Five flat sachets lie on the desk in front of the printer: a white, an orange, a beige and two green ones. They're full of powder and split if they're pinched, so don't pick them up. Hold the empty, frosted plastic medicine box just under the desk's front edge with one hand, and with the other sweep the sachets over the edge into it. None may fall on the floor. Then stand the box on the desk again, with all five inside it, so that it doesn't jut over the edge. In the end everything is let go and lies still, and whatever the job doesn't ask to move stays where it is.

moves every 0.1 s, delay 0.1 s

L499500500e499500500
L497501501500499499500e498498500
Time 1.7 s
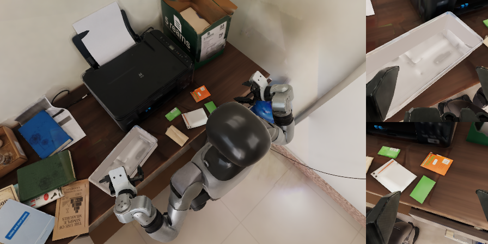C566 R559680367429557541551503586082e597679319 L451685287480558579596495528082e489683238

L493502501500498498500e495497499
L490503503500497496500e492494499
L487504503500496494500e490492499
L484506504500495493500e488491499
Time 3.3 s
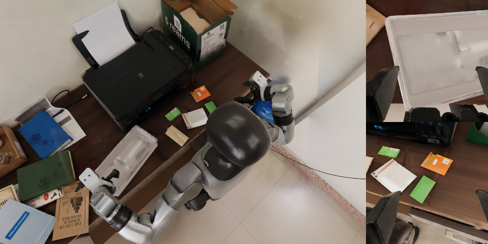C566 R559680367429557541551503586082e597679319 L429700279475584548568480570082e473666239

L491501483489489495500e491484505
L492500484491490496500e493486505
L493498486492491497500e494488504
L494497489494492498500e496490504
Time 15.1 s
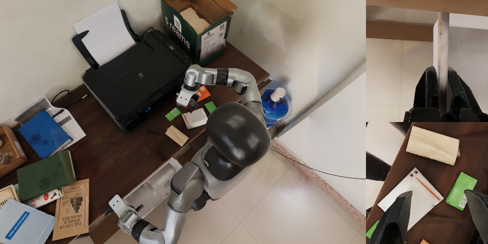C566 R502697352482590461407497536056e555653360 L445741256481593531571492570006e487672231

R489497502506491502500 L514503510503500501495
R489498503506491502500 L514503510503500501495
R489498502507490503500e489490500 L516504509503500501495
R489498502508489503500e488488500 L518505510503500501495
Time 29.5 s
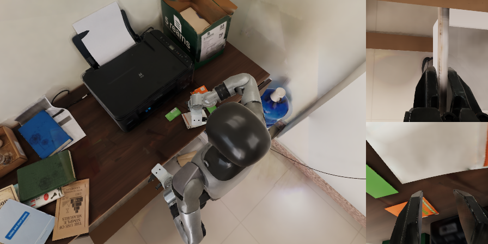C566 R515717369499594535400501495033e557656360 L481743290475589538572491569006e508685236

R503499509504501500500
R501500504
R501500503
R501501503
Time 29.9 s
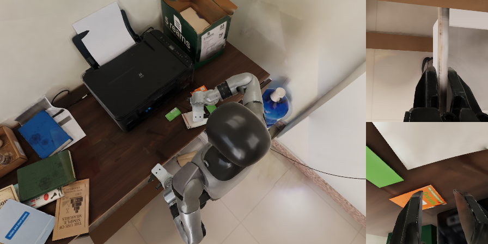C566 R517716373499592539400500497033e559655360 L481743290475589538572491569006e508685236

R501501503
R501501502
hold
hold
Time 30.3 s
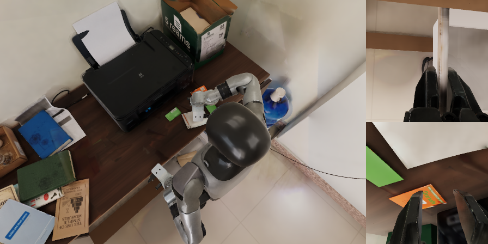C566 R517716373499592540400500497033e559655360 L481743290475589538572491569006e508685236

hold
R500506500 L501500501
R499512500 L502500502
R498515501 L503500502
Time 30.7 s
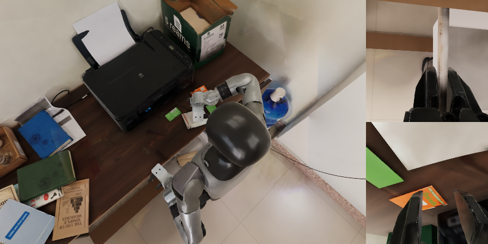C566 R517717373499592540400501497033e558656360 L481743290475589538572491569006e508685236

R498515502 L504500503
R498513502 L503499503
R499510502 L504499504
R500507502 L505499506
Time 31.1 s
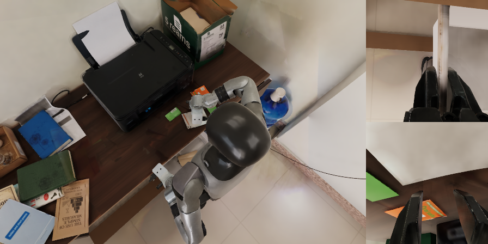C566 R516723373500592540400501497033e557659359 L482743290474589538572491569006e509685236

R500504500 L506500506
R500503498499499500500 L506500506
R501503491496499500500 L506500505
R501503485492499500500 L505500506
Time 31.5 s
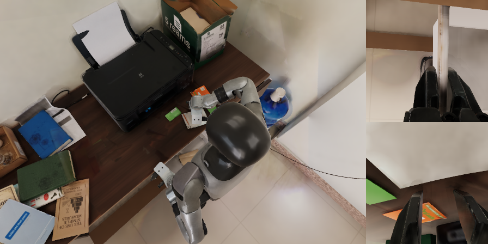C566 R516723373499591540400500497032e557660359 L484743292475589538572491569006e509686237

R501503480490500499500 L505500505
R501502478489500499500 L505500505
R501502477489499499500 L505499505
R501502477489499500500 L505499505
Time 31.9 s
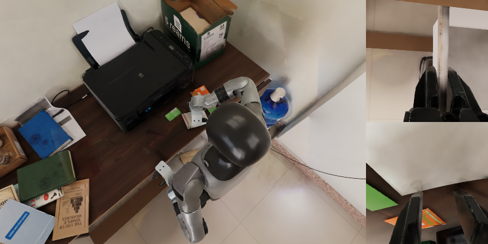C566 R516724369499594534400499498032e557660359 L485743293474589538572491569006e510686238

R502502477489499499500 L505499505
R502501477489500499500 L505500505
R502501477489500499500 L505500506
R501501477489500499500 L505499506
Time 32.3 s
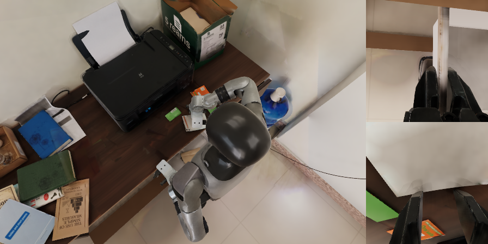C566 R516724363499597522400499498032e558660359 L486743294474589538572491569006e511687239

R502501477489499499500 L506500505
R501501477489499499500 L506500505
R501501477489499500500 L505499505
R502501477489500500500 L505499505
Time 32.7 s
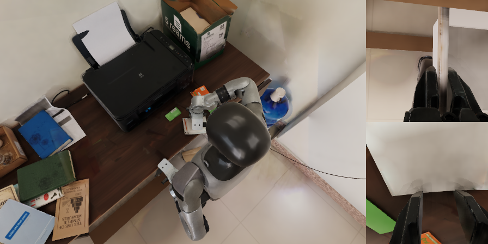C566 R516724357499599513400500498032e558661359 L487743295474589538571491569006e511688240

R501501476489499500500 L505500505
R502500476490499499500 L505499505
R501500476491499499500 L503499504
R501500476492499499500 L502500502
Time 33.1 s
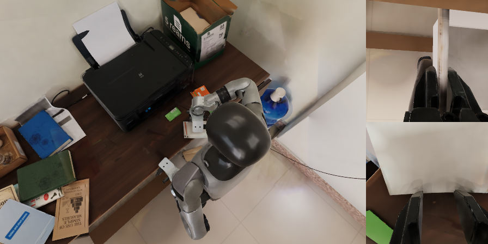C566 R516724352500600505400500498032e558661359 L488743296474589538572491569006e512688240

R501500478494500500500 L502500502
R502500478496500500500 L502500503
R501500477 L502499503
R502500478 L502500502
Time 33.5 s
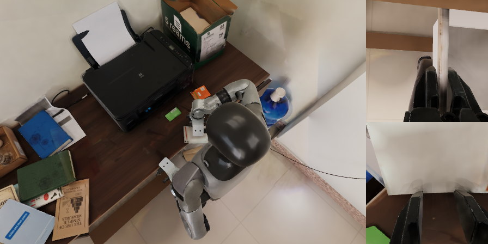C566 R516724344500600499400500498032e558663358 L488743296474589538572491569006e512688240

R504500480
R505500481
R504500486
R504500488
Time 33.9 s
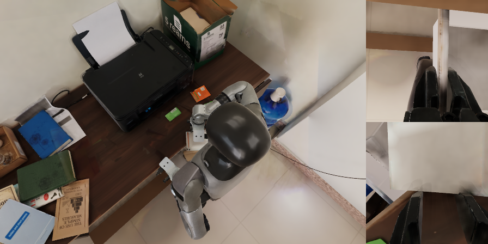C566 R517724339500600498400500498032e557665358 L489743297474589538572491569006e512688240

R505500487
R506500485
R506500486
R505500490
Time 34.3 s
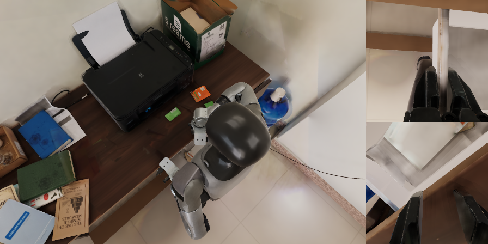C566 R519724335500600498400500498032e556666357 L489743296474589538572491569006e512688240

R504500492
R503500492e495497501
R503497493e495495502
R503495493
